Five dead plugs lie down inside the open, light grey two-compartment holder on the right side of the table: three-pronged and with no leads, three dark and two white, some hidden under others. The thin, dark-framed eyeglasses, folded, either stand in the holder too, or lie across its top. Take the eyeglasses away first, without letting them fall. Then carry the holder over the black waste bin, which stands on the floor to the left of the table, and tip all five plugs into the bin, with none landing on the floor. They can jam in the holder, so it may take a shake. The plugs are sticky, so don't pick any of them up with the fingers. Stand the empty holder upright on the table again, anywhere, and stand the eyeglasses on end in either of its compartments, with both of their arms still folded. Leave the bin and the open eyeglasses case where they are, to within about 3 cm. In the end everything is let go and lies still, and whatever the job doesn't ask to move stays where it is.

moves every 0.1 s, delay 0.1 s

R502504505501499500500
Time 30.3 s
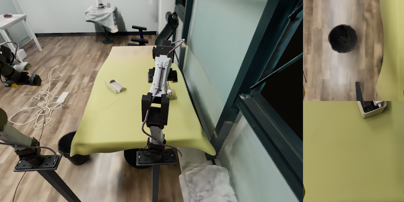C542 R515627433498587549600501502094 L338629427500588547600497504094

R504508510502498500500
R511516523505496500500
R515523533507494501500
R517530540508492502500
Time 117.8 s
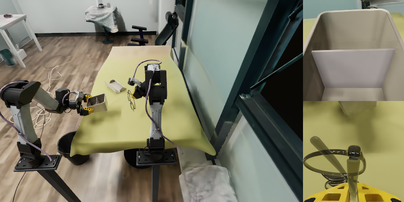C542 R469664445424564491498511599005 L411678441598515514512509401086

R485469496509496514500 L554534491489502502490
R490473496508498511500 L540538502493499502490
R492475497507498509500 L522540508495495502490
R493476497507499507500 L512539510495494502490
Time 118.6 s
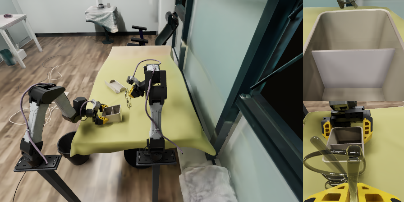C542 R465658444417555492493505600005 L431694436598517505505501400086

R498491499502499502500 L502508506498497501490
R499498500 L502509505498497501490
L502509504498497501490
L501509504498497501490
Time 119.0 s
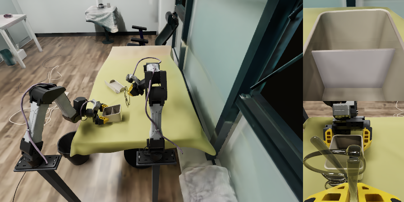C542 R465656444415553493493502600005 L431695436598517505505500400086

L501507503498497501490
L501503503
L501502502
L501502501
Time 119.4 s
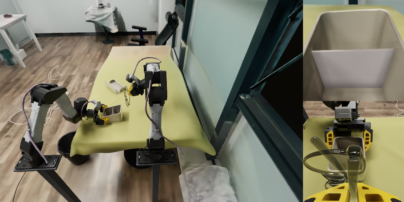C542 R465656444415553493493501600005 L432696437598518507507499400086

L500502500
R500502501 L500502500
R500502501 L500502500
R501503501 L500502500
R501503501 L500502500
R501503501
R501503501 L499502499
R501503500 L499502499
R501503500
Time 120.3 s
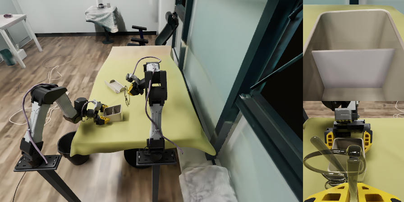C542 R465655444415553493492501600005 L432696437598517507508499400086

R501502500
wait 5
R495500499 L499501499500500501514
R491500499 L499501499500500501510
R479500497500500501500 L497501499500500500508
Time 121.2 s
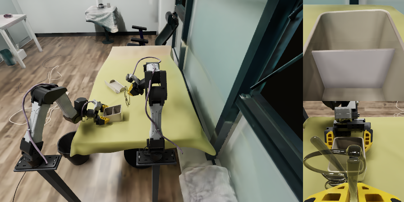C542 R464656444416553493492502600005 L432697437598518507508499400090

R469500495499500502500 L494496499
R462500489496500502500 L486494498
R460497487495501503500 L479493496
R469501488495502504500 L472490495
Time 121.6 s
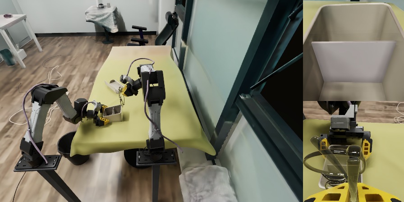C542 R452659445415553492489497599005 L429699437598520509510497401093

R477505488494503504500 L471485494503503498500
R490515489494503505500 L470475493503504497500
R497521490495502507500 L469468494504504496500
R502525490495501507500 L470455494505504494500
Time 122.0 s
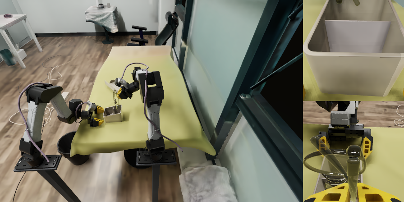C542 R447665444414550493491499600005 L419698437597521510511493401093

R503527491496500508500 L471446493507504492500
R503527493496500507500 L475444492508505492500
R504527494495500506500 L478450491506505492500
R503522495496500505500 L485461490505506494500
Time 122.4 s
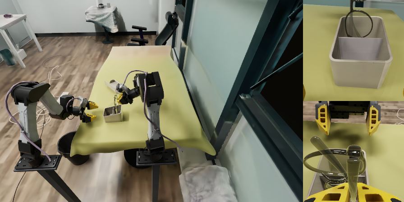C542 R447673443412547492490499600005 L411688437598516511512496401093

R502518495497500504500 L489470490504505495500
R502513495498500503500 L494477491504505496500
R503510495498500503500 L496481492504504497500
R502506495498500503500 L497483493504504497500
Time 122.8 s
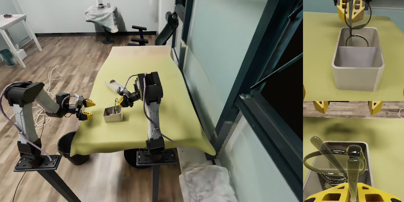C542 R447679443411545491490500600005 L408683437599513509510495401093

R502504496498500503500 L497483493504503497500
R502502496498500503500 L497483494505503497500
R502502496498500503500 L497484494504503498500
R502502496498500503500 L498486496503502498500
